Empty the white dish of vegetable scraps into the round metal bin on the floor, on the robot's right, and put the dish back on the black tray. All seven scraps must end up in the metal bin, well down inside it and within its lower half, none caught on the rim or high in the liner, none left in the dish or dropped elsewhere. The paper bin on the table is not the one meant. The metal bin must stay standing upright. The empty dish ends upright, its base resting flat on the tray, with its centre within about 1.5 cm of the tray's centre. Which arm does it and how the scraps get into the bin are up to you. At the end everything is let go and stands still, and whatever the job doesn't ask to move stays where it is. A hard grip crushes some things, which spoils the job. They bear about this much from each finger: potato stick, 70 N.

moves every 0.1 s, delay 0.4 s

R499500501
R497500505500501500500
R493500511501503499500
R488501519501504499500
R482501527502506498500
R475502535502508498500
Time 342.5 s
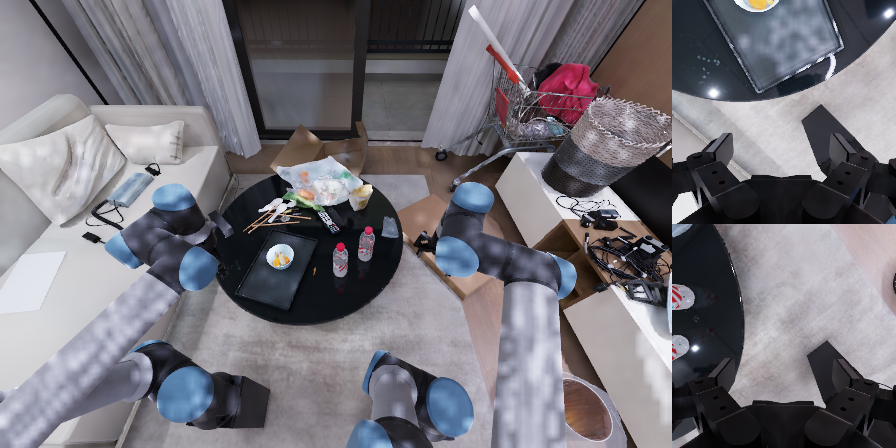C552 R571671343501600502574500433085 L406678345498600496571498429085

R466503543503510498500
R457505549504512498500
R446508554505513498500
R435511557505514498500
R423514558506515498500
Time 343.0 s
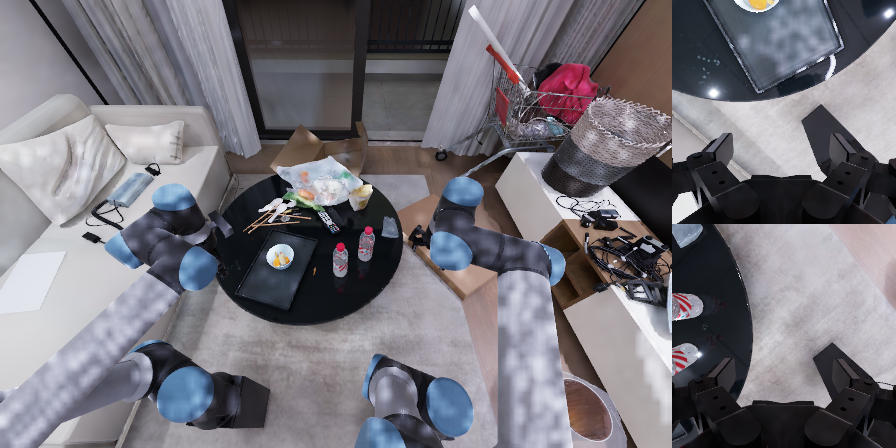C552 R567671351503600503570500429085 L406678345498600496571498429085

R412518558507516499500
R400521555508517500500
R388525550509517501500
R378529543509518503500
R403524530507513503500
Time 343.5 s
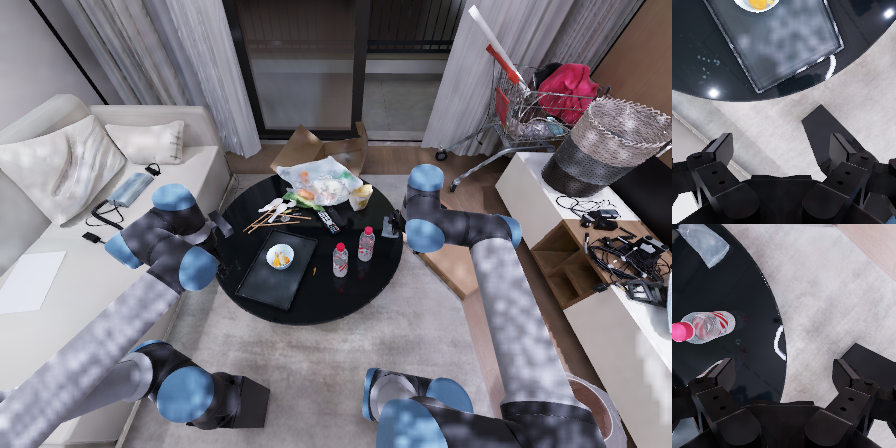C552 R550674368506600508559503420085 L406678345498600496571498429085

R397527523507513504500
R391530515507513504500
R378535509507515505500
R402529504506512504500
R396532497506512505500
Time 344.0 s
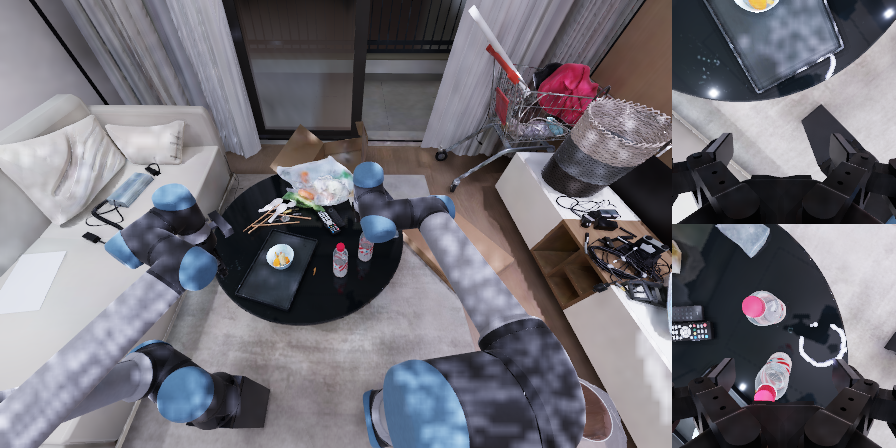C552 R519681383506599516545511411085 L406678345498600496571498429085

R393534490506512506500
R385538483506513507500
R381540475506513508500
R384541469505513509500
R392540465504511508500
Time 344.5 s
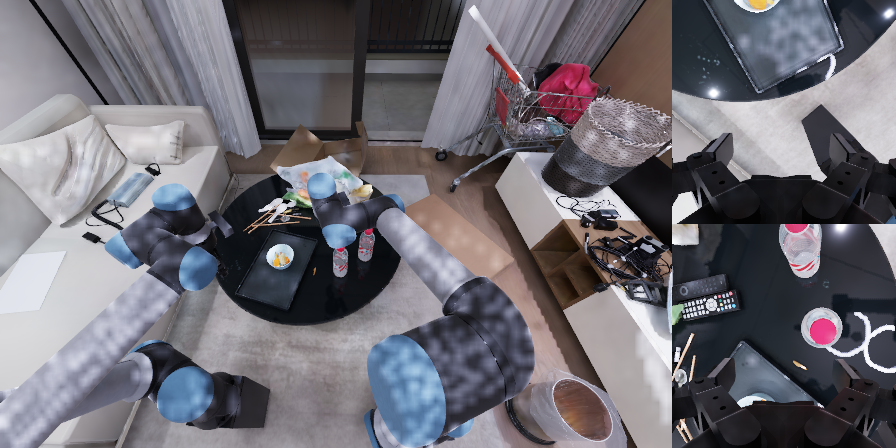C552 R488690386505597522532519407085 L406678345498600496571498429085

R404537464504510508500
R419532465503508507500
R436527469502507506500
R454520476501505504500
R471513484501503502500
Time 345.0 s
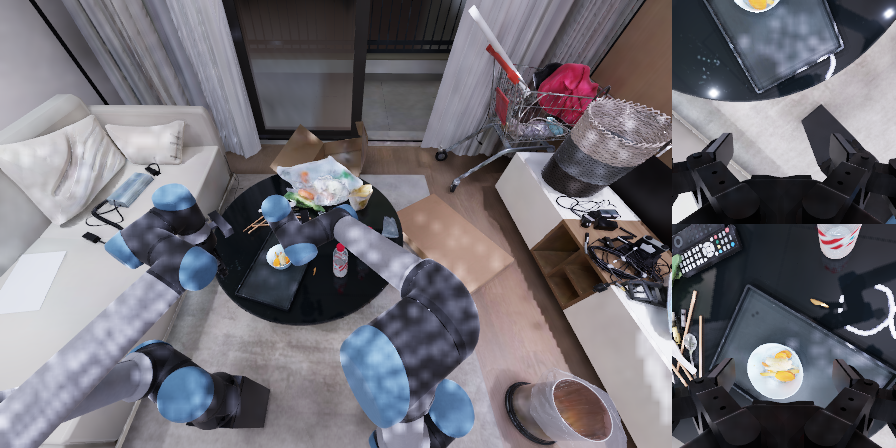C552 R451702379499596528517528405085 L406678345498600496571498429085

R483508490
R491505495
R496504497
R498503498
R499502499
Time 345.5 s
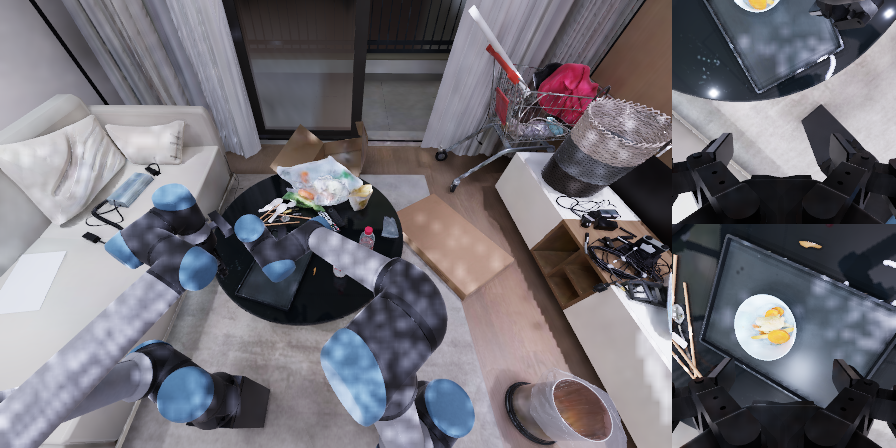C552 R437707373497595530511530405085 L406678345498600496571498429085

hold
hold
hold
hold
hold
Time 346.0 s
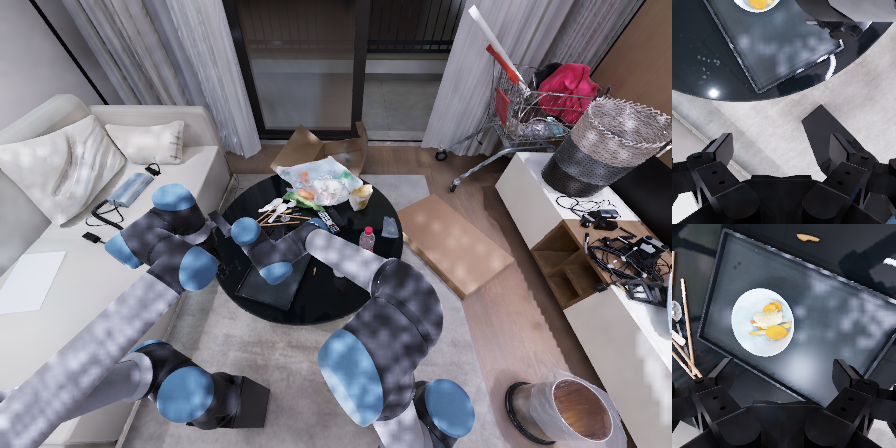C552 R436708373497595530511530405085 L406678345498600496571498429085

R501506501500501500500
R501512502
R501513502
R501518503500502500500
R501520503500503500500
R501519503
R502521503499503500500
R502522504499503500500
R502520504
